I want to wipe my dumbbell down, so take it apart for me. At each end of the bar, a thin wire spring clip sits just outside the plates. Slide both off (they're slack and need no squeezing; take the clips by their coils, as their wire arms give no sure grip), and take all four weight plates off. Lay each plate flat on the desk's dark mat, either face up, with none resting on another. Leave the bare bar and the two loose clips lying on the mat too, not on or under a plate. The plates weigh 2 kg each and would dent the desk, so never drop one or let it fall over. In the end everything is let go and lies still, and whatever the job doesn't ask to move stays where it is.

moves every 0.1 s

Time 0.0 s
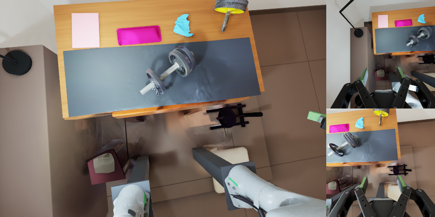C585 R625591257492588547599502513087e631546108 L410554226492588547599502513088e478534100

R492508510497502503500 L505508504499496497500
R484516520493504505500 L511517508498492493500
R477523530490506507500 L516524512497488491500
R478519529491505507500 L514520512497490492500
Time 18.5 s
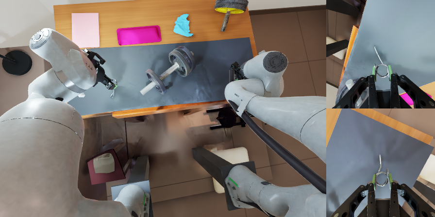C585 R617677313527594522559502419038e589542212 L446673296520598492434520572038e467546205

R532496501511505481490 L452506519491505521490
R527496507510504483490 L457504515492504518490
R519501514509502486490 L455503519492504520490
R510505520508501490490 L451503520491505522490
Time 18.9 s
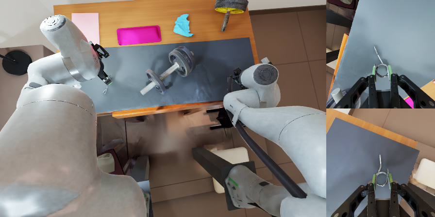C585 R624679307539589524556498417038e581545209 L437675302503599485434513574038e470553212

R506502523507500493490 L456501515492504519490
R504498524506500495490 L454500518491504520490
R500495524506500496490 L453500519491504520490
R498492524506500497490 L454498517492504519490
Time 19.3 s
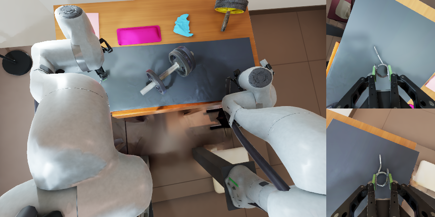C585 R627681307542587525555497417038e578549210 L429677308486597478436508577038e472562217

R497492524506500497490 L456498516493503518490
R497492524505500497490 L459498514494503517490
R498493522504499497490 L462497511494502516490
R499495517503499497490 L465495509494502514490
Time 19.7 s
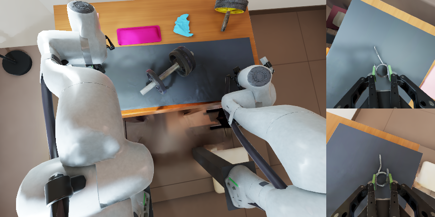C585 R625680312542586528556500417038e577549211 L423679313473593475438503579038e473572222

R501497510 L468494506495502512490
R502499504 L472492503496501510490
L474493500497500508490
L476495498497500507490
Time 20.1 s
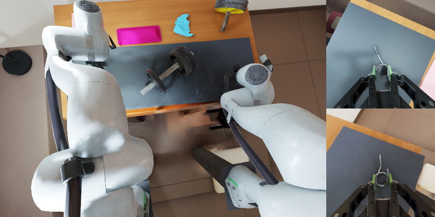C585 R626679314544585530556500417038e575551211 L420680315468591474440502580038e473577224

R500499498 L477497497497500507490
R499499498 L477498497497499506490
R499499498 L477498496498499506490
R498500498 L478497496498499505490
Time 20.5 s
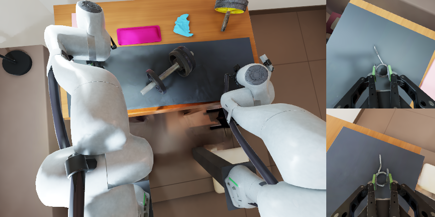C585 R626679314544585530556500417038e575551211 L420681315466590473440501580038e473579224

R498500498 L478497496498499505490
R499500498 L479496495498499505490
R499500498 L479496495498499505490
R499500498 L479496495498500504490
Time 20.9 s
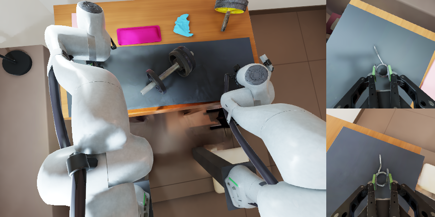C585 R626679314544585530556500417038e575551211 L418681315465589472440501580038e473580224

R499500498 L482495496499500504490
R499500498 L488495498
R499500498 L494495499
R499500498 L499496500
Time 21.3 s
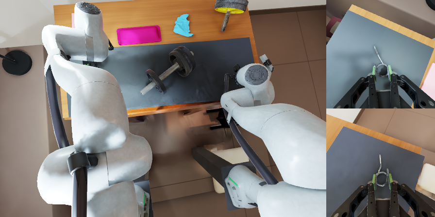C585 R626679314544585530556500417038e575551211 L414680314462588472439499580038e472581225

R499500498 L501497500
R499500498 L501498499
R499500498 L501499499
R499500498 L501499499
R499500498 L501499499
R498499498 L501499499
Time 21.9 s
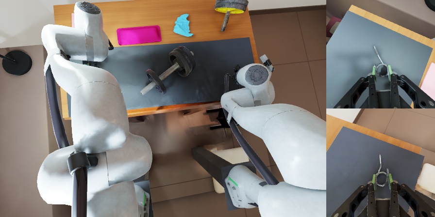C585 R626679314544585529556500417038e576551211 L414680315462588472440499580038e472581225

R498500499 L501499499
L501499499
L501499499
L501499499
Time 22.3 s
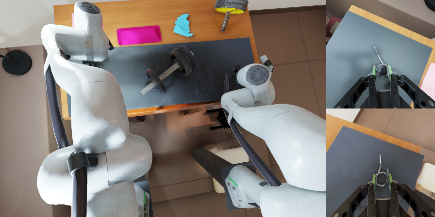C585 R625679313544585529556500417038e576551211 L414680315462588472440499580038e472581225

L501500498
L501500498
L501501498
L501501498
L501501498
L501501498
hold
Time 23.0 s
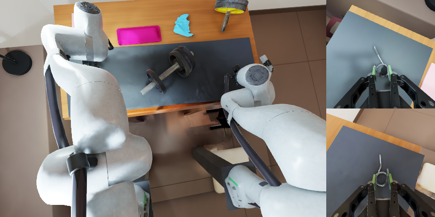C585 R625679313543585529556500417038e576551211 L414680314462588472439499580038e472580225

hold
hold
hold
hold
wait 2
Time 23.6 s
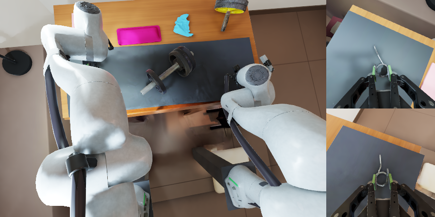C585 R625679313543585529556500417038e576551211 L414680314462588472439500579038e472580224

R500499500500500500540 L499499502500500500540
R499499500500500500540 L499499503500500500540
R499483500500500500540 L499482503500500500540
R499467500500500500538 L499466503500500500537
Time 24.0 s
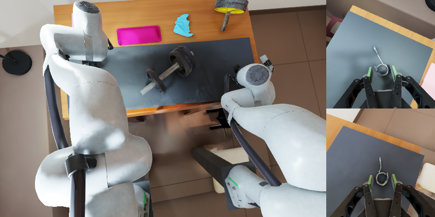C585 R626678314544585530556500417064e576550210 L414678314462588472439499579066e472579224

R494453500499500501525 L504457501501500498524
R487446497498500502512 L508453498502500496510
R471453494496499505500 L517465492505500493500
R460463493495499506500 L527480486507500490500
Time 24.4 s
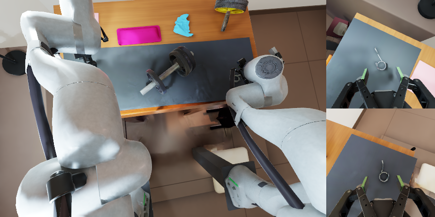C585 R623665314543586529556500417083e579543204 L415665315465590475439499579083e472571221

R455472494495498507500 L534492482508500488500
R452475497495498507500 L539499480510499486500
R452476500495498506500 L541501479511499485500
R452475501494498506500 L540501479512498484500
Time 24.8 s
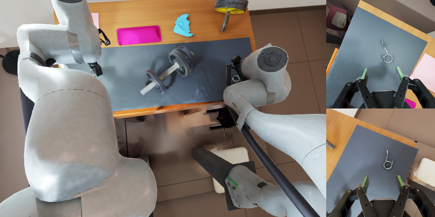C585 R610659313536590525557500418083e582538199 L425664311476596483440499580083e474558215

R464480502496499505500 L529500483509498488500
R462481502496499505500 L529498484509498488500
R459481501496499506500 L530498486510498487500
R452480500495499507500 L534498486512498485500
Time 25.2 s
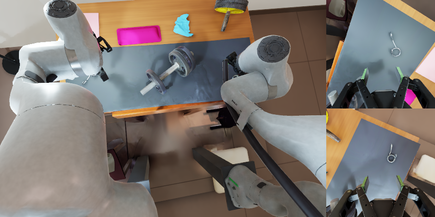C585 R600655313532592522559499419083e585536197 L434664307488599492439499579083e474549208

R460483500496499506500 L525499489509498489500
R457482499496499506500 L525497487509498489500
R455482499495500507500 L526496488510498488500
R448481498494500508500 L530496488512498486500
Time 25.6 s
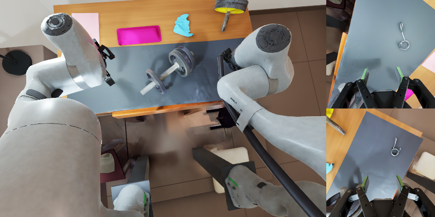C585 R590650313528594519560499420083e586534196 L443664303499600500439500579083e474542202

R457485499495500507500 L521497490509498489500
R456485500496500507500 L521496489510497488500
R455486500495500508500 L523495489511497487500
R449484500494500509500 L527495489512497486500
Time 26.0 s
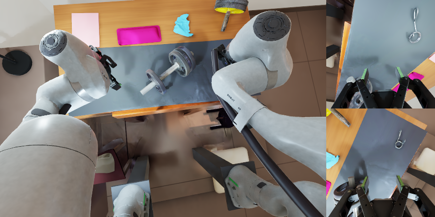C585 R579646313522596516561499421083e587534196 L452664300511599509439500579083e473537197

R459487500495500507500 L518495491509497490500
R456488500495499507500 L518494490509496489500
R453491499495499507500 L521493490510496488500
R447492498494499507500 L525494490512496486500
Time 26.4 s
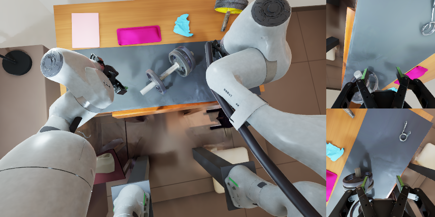C585 R569641313517598513562500421083e587534197 L461663296522596517439500579083e471534191

R442494499494499507500 L526495487512496486500
R440498500494499506500 L526494486512496486500
R440502502494499506500 L526494486512496486500
R441508504495499505500 L525493487512496486500
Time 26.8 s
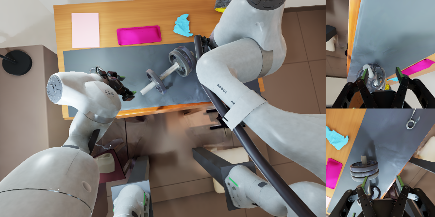C585 R554637312509599509563501423083e586536198 L472663291536589528439500579083e471531187

R441512505495499504500 L525493488512496486500
R440515506495499503500 L524493488512495486500
R454516505496500501500 L514493493509495490500
R453516505496500501500 L514495496508496491500
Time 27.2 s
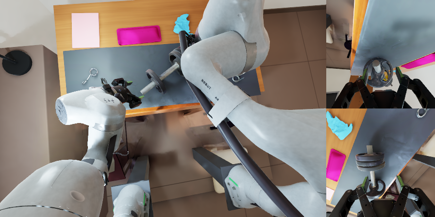C585 R541637312505600506565502424083e582539201 L480663286546581537438500579083e470529183

R450516504495501502500 L516495499508496491500
R444516503495501503500 L521496500509496489500
R444527503495501503500 L524504506507496490500
R449537503495502503500 L522509512505496492500
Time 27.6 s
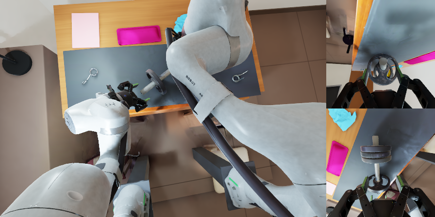C585 R529638313501600504566502425083e578544204 L488663285552574542438499578083e471529183

R460540502496502502500 L516510516503496494500
R472543501496503500500 L511514520502496496500
R480541501497503500500 L507515523502496497500
R483538501498503500500 L504515525502496497500
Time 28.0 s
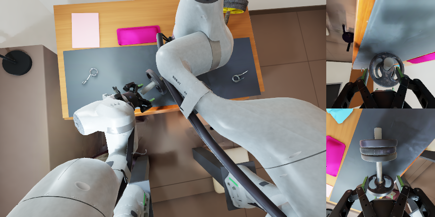C585 R524646313501600501566500425083e575549207 L494665285554572543438500578083e472530185

R484534501498503501500 L503514525501496498500
R484531500499502501500 L502513524501496498500
R484528499499502501500 L501512524501496498500
R484527499 L500511523501496499500
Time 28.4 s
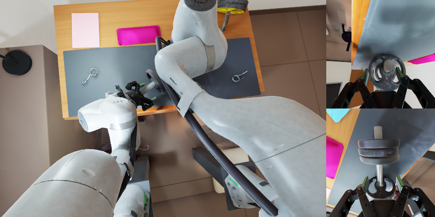C585 R524651314502600502566500425083e573551209 L495667287555572543438500579083e472531188

R485527498498502502500 L500510522501496499500
R485527498498502502500 L500510521501495499500
R486528498498502501500 L499510521501495499500
R487525498 L498509519501495499500
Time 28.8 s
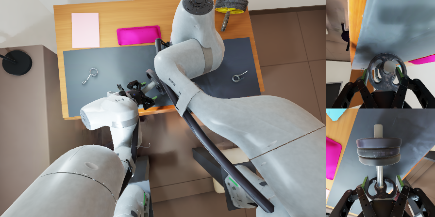C585 R524654314501600501566500425083e573552209 L497668288555571543438500579083e472532189

R486522498 L496508518501495499500
R486519498 L495507518501495500500
R486517498 L495507517501495500500
R486517498 L495506517501496500500
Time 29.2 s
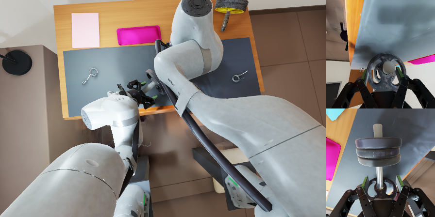C585 R524655313502600501566500425083e572553210 L497669289555571544437500578083e472533190

R486517498499502502500 L496507515500497500500
R488516499 L496506511
R491512501 L497504506
R495506501 L498501502
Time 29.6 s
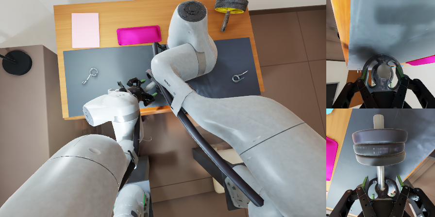C585 R521659313500600500565500424083e571555210 L496671293554571545436500577083e472535193

R498500501 L499499499
R500496500 L500497498
R501495499 L500496498
R502496499 L500496498
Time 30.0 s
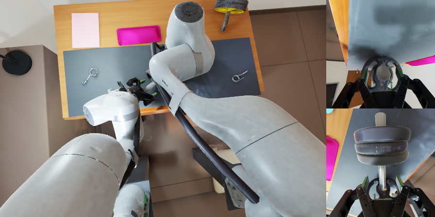C585 R520660313500600501565500424083e570556211 L496671293554571545436500576083e472535194

R503497498 L500496498
R503497498 L500496498
R503498497 L500496498
R502498497 L500496498
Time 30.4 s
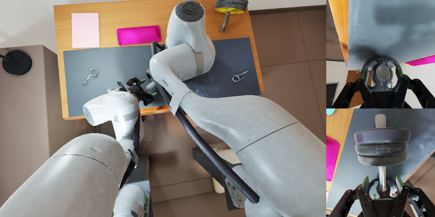C585 R520659314500600501565501424083e570556211 L496671293554571546436500576083e472535194

R502498496 L500497497
R502498496 L500498497
R502498496 L500500496
R502499496 L500501496
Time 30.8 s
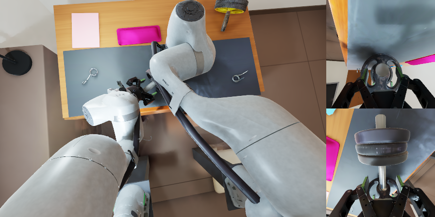C585 R520659314500600501565501424083e570556211 L496670293554571546435500576083e472535193

R502500496 L500501496
R502500497 L500500497
R501501498
hold
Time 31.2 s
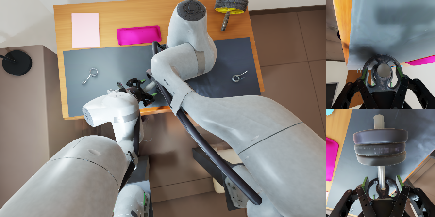C585 R521659313500600500564500423083e571556210 L496670292554571546435500576083e472535193

hold
hold
hold
hold
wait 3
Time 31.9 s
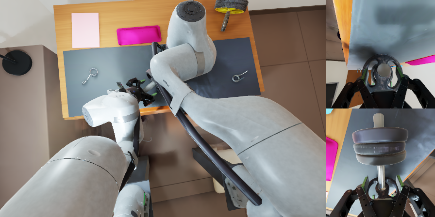C585 R520659313500600500565500424083e571556210 L496670292554571546435500576083e472535193

R500508501500500500477 L506501505
R500516501500500500477 L511500510
R500522501500500500477 L515500513
R499526503501500500493 L516501516
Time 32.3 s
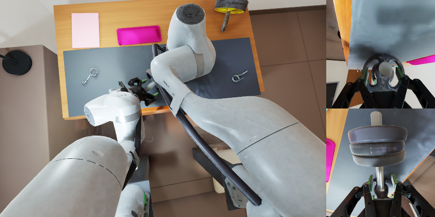C585 R521661312501600499564499423059e570556210 L498669293554571545436500577083e473535193

R498525505 L513502516
R497524507 L510505516
R497521508 L508507515
R496520509 L507508515
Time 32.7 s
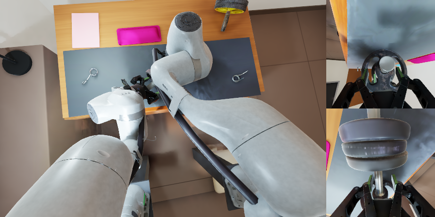C585 R521666311501600499564499424059e570557210 L501668295555570545436500577083e474535193

R496519509 L507509515
R496519509 L508510515
R497516509 L506510514
R497513509 L505510512
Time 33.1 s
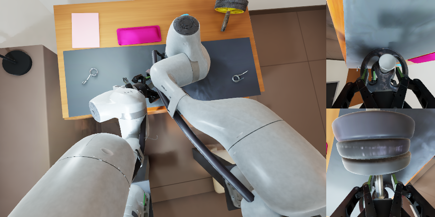C585 R521668311501600500564499423059e569558211 L503668296555570545436500577083e474535193

R497511509 L503510511
R497510509 L503510511
R497509509 L503510510
R497509508 L503510510
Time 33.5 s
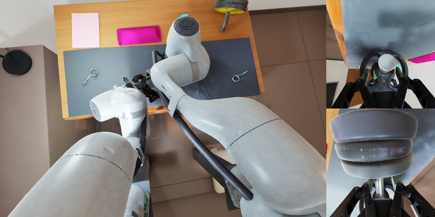C585 R521670311501600500564500423059e569559211 L503668297554571546436500577083e475536194

R497507507 L503509509
R497503506 L502507507
R496500504 L501504505
R497498503500499500460 L499501502500499500460
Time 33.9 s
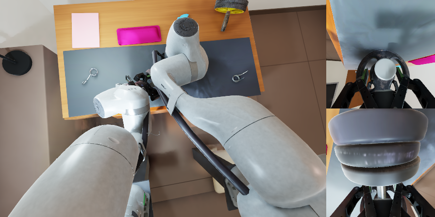C585 R521671313500600501564500423059e569560212 L504671299554571545436500576083e475538197

R498498500499499500460 L499498501500499500460
R500498499499500500460 L499496499501500499460
R502498498499500500460 L500496499501500499460
R502499498499500500472 L500496499501500499460
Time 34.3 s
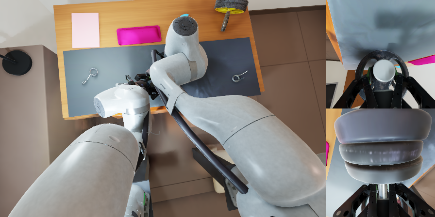C585 R520671314500600501565501424028e568561213 L504671300553571545435500576064e475538197

R502499498499500500472 L500496499501500499460
R502499498499500500472 L500496499501500499460
R502499498 L500496499
R502499498 L500496499
R502499498 L500496499
R502499498 L500496499
R502499498 L500496499
R502499498 L501496499
R502499498 L501496499
R502499498 L501496499
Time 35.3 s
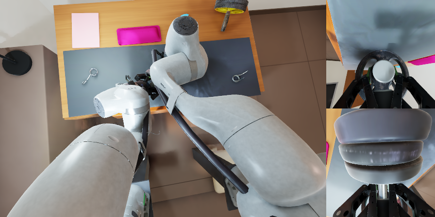C585 R520671314500600501565501424028e569561213 L504671300554571545435500576064e475538197

R502499498 L501496499
R502499498 L501496499
R502499498 L501496499
R502499498 L501496499
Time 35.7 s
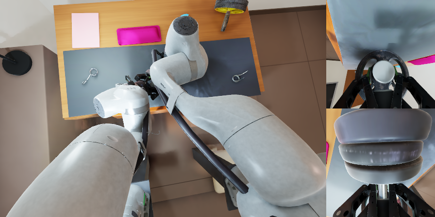C585 R520671314500600501565501424028e569561213 L504671300554571546435500576064e475538197

R502499500 L503482503502500500490
R502499502 L505467507503500500490
R503499503 L506463508503500500490
R504499504 L503453508505500499490
R506500505 L500444510507499498490
R505500505 L494445505507499498490
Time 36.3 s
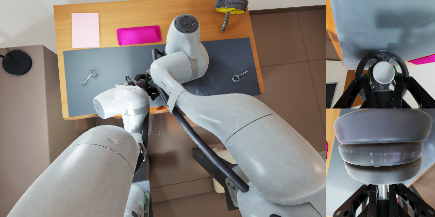C585 R520671313499600499565500424028e569561213 L504670299554571546435500576064e475537197

R505500506 L488446501507499498490
R500500500500500500490 L500500500500500500490
R500500500 L500500500
L504499504
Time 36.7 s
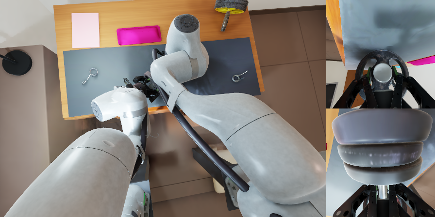C585 R520671313499600498566499425028e569561214 L502671297553571545435500576064e474537196

L505498505
L505498505
R501499501 L508484507502501500490
R502499502 L510469510504501499490
R503499503 L512461511504501499490
R505499504 L509451512506501498490
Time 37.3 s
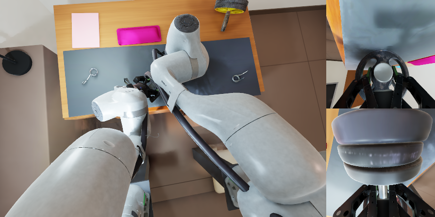C585 R520671313499600498566499425028e569561214 L502671297553571545435500576064e474537195

R506499506 L506442513508500497490
R506499506 L500443508507500497490
R506500506 L494445503507500497490
R506501506 L488449498507500497490
